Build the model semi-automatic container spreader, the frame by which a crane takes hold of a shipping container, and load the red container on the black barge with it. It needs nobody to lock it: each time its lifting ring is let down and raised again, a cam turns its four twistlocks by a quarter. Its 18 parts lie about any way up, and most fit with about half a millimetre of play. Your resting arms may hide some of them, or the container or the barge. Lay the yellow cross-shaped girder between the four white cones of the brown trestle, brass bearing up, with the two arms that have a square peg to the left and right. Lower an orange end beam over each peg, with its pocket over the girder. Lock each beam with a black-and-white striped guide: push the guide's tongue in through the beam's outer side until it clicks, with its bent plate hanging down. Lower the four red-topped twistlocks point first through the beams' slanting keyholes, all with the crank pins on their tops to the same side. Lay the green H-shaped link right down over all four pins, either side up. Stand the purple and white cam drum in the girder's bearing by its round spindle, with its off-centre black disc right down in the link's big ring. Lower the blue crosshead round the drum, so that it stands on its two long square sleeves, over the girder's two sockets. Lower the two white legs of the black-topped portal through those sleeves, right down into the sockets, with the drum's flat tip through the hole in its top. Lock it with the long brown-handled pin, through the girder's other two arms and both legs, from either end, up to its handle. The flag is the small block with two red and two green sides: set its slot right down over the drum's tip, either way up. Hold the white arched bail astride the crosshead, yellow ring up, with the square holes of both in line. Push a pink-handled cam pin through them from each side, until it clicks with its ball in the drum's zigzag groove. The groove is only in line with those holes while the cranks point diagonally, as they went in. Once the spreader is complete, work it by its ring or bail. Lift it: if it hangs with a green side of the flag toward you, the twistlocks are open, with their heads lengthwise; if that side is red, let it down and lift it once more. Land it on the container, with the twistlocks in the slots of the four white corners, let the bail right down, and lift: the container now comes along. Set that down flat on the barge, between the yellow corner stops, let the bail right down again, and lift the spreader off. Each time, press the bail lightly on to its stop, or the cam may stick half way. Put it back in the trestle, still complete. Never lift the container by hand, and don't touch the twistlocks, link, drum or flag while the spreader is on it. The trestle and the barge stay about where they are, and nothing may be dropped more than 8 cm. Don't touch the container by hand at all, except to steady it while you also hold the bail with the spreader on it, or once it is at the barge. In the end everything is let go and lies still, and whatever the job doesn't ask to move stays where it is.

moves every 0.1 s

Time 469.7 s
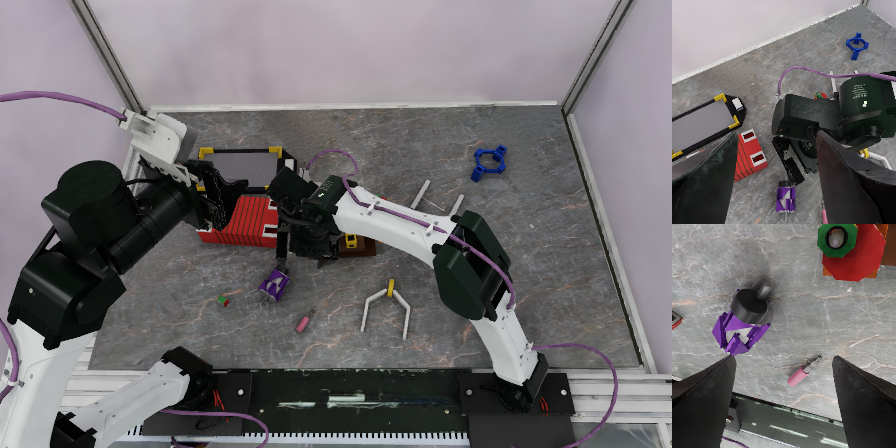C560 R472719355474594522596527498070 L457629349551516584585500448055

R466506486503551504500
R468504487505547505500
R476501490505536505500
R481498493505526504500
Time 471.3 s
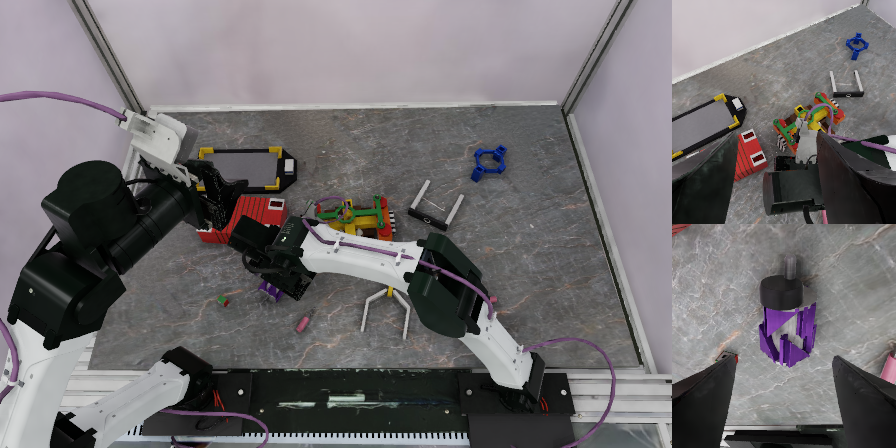C560 R461723349486592538583532453070 L457629349551516584585500448055

R500498499
R499498500
R499498500
R499498500
hold
R499498500
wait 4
R500508505499501499500
R500516509499502498500
R500522511498503497500
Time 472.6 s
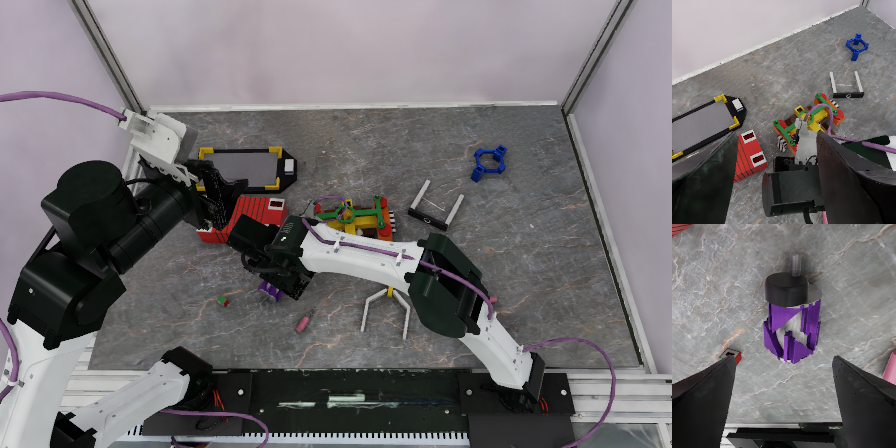C560 R460722349485591538582533454070 L457629349551516584585500448055

R501530510497503495500
R503534510497503494500
R505532510497503494500
R506526509497503495500
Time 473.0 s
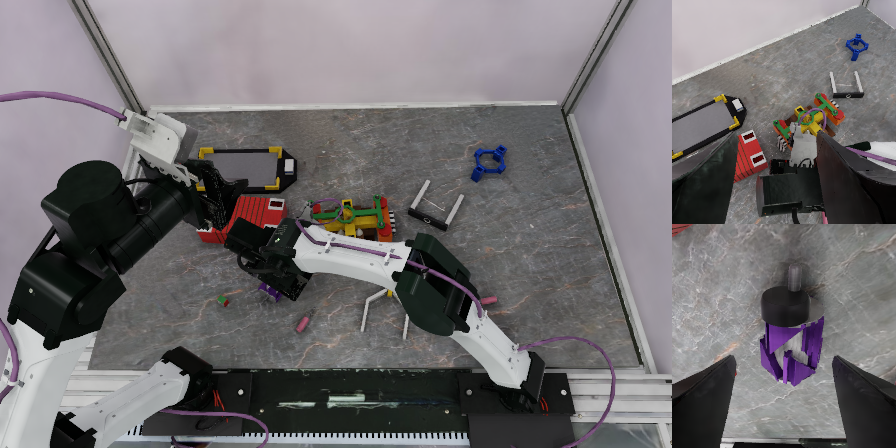C560 R459727350488592537583530453070 L457629349551516584585500448055

R505521509498503496500
R505521508498503496500
R506523508498502496500
R506524507498502496500
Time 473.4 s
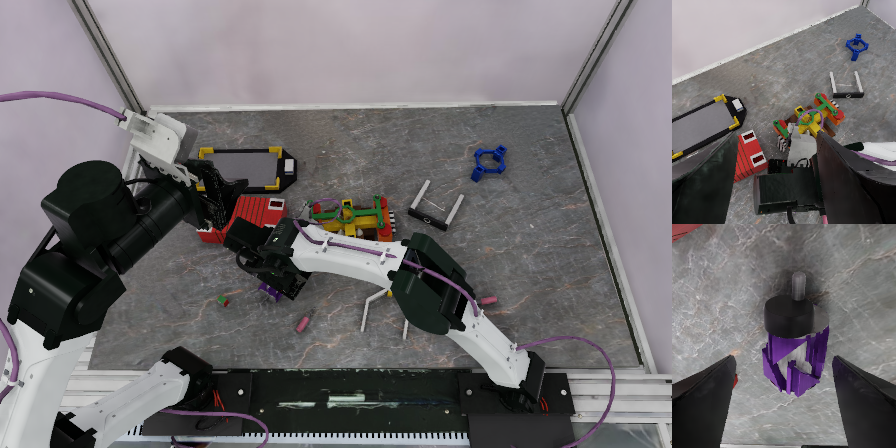C560 R458729351488592537583529452070 L457629349551516584585500448055

R507523508498503496500
R506521507498502496500
R505519506498502497500
R505516506498502497500
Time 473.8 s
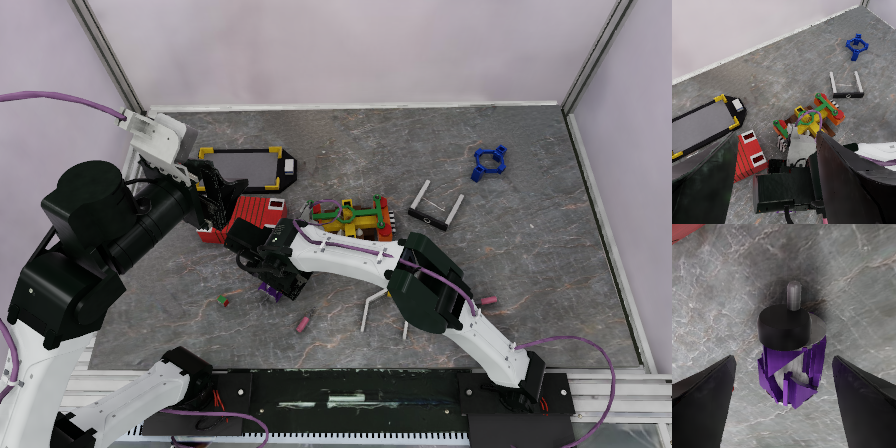C560 R458731352490593536583528452070 L457629349551516584585500448055

R505515505498502497500
R505515505498502497500
R506516505498502497500
R507516504498502497500
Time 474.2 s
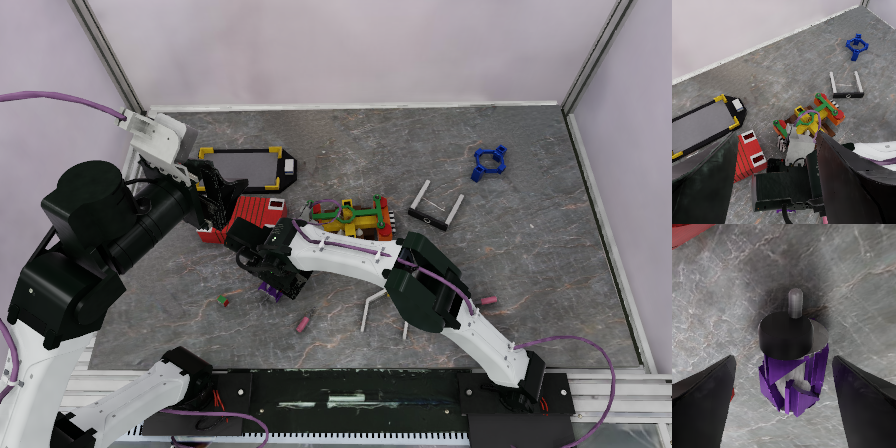C560 R459733353491593536583527451070 L457629349551516584585500448055

R506511502499501498500
R503505499
R502502498
R501502497
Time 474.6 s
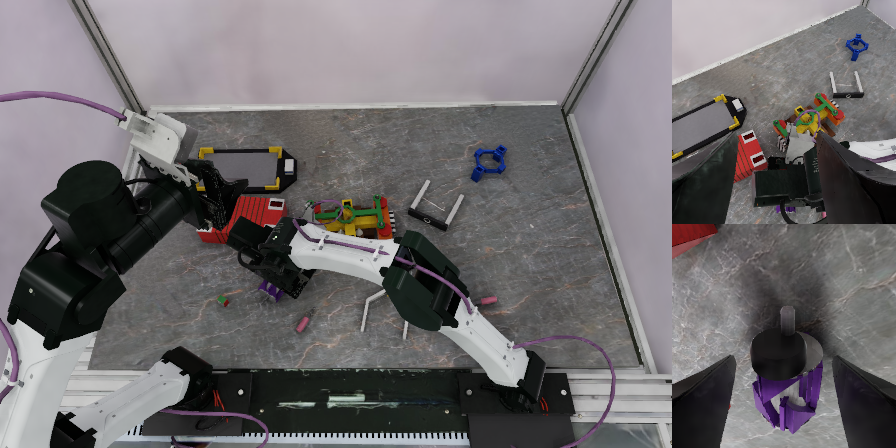C560 R460735354492593535583526450070 L457629349551516584585500448055

R501502497
R500500498
hold
hold
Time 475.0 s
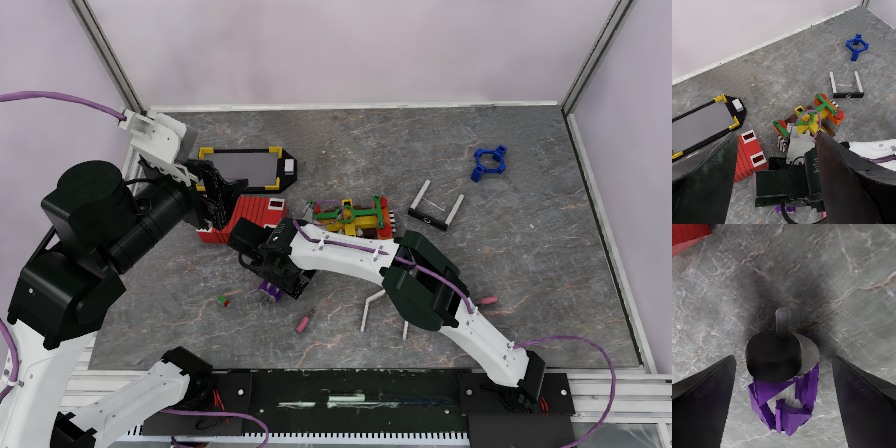C560 R460735353493593535583525450070 L457629349551516584585500448055

hold
R500499499500500500466
R500499500500500500466
R499498500500500500475
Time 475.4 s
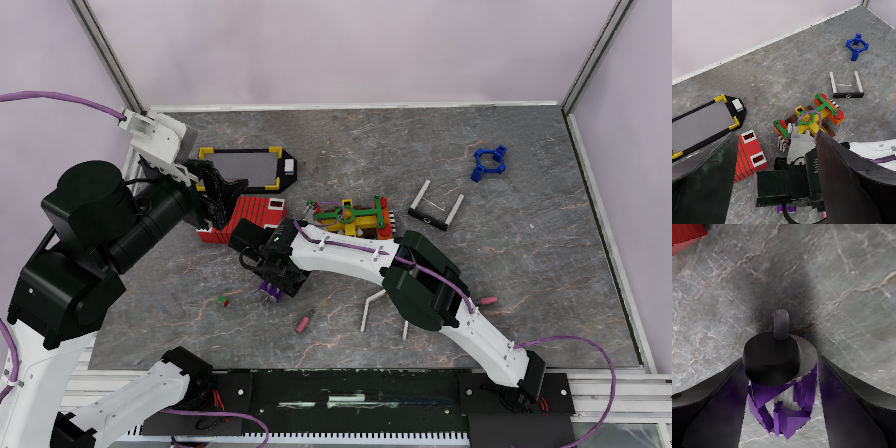C560 R460736353493593535583525450049 L457629349551516584585500448055

R499497501500500500488
R498497500500500500488
R499497500500500500488
R498497500
R499497501
R499498501
R498497501
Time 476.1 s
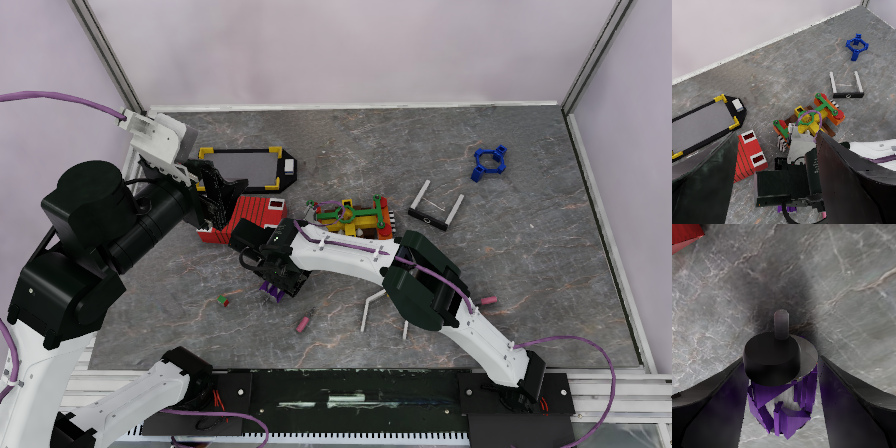C560 R461735353494593535583525450048 L457629349551516584585500448055

R497498501
R497499501500500501490
R498500501500500501490
R499501501500500500490
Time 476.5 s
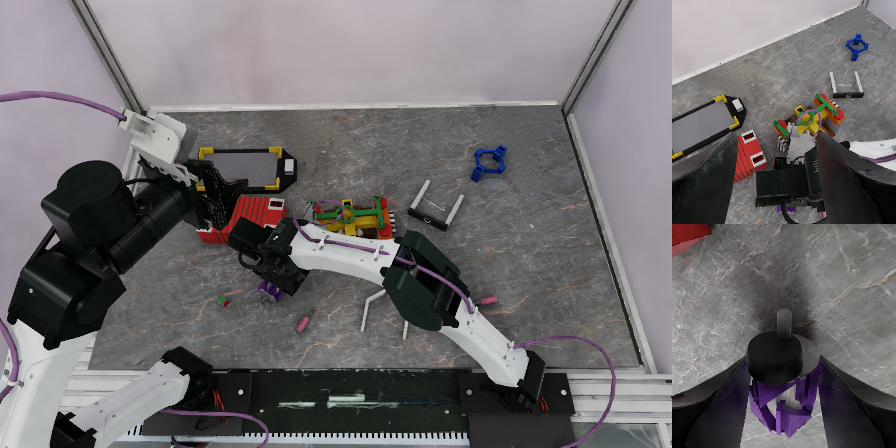C560 R460735353493593535583525450047 L457629349551516584585500448055

hold
hold
hold
hold
hold
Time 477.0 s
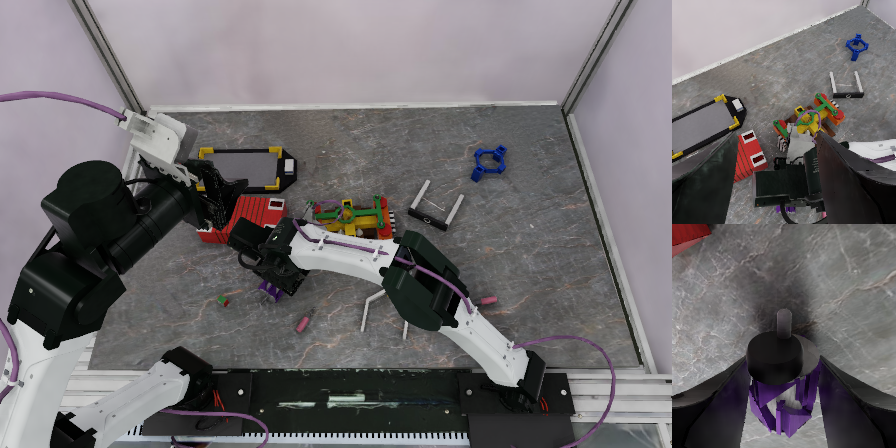C560 R460735353493593535583525450047 L457629349551516584585500448055

R507492497498499497490 L497498500503500509516
R514485493497498494490 L494496499505500517516
R521467498496493494490 L499478503515501523511
R526452503495489496490 L505462508523502527500
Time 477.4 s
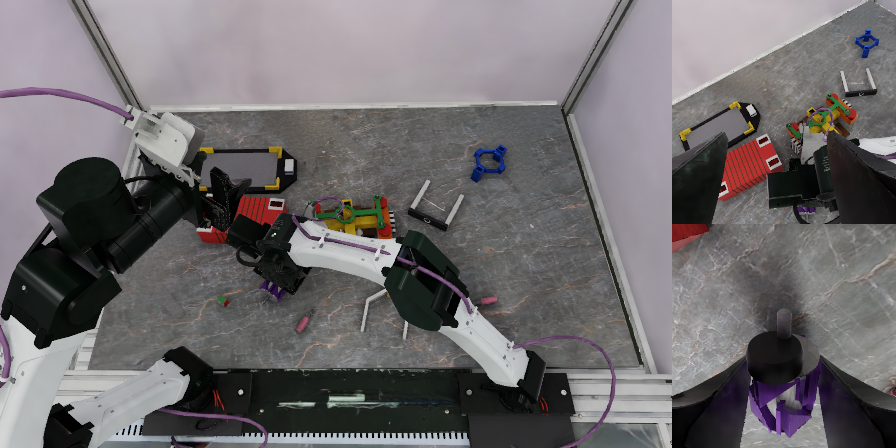C560 R462732352496594533585521451047 L458625349552514584583514446071

R540442518496483498490 L520475522528502531500
R552432532498479502490 L532490534531502534500
R565426537500476504490 L543516539531501537500
R573430534501474504490 L549533540530500539500
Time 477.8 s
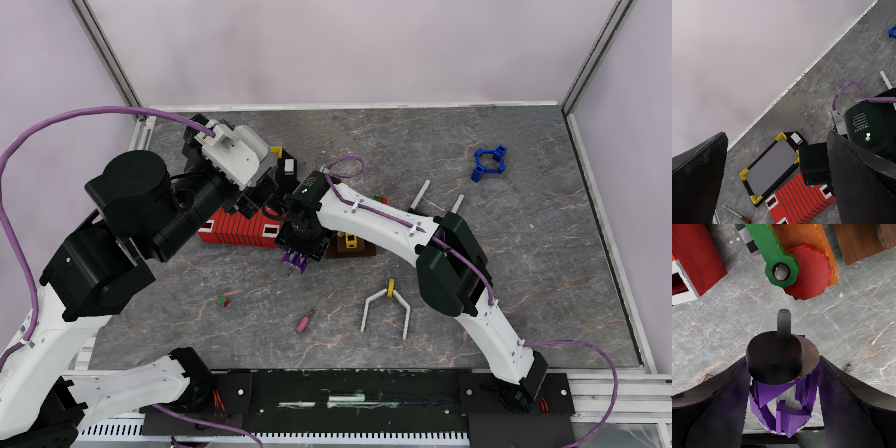C560 R473719362492595529589520460047 L468623354555509583571547448071

R579442521502472502490 L550541530530500539500
R579453512502470501490 L549541521531500538500
R576461504502470500490 L542538507532501536500
R571462502504472501490 L538537500533501534500
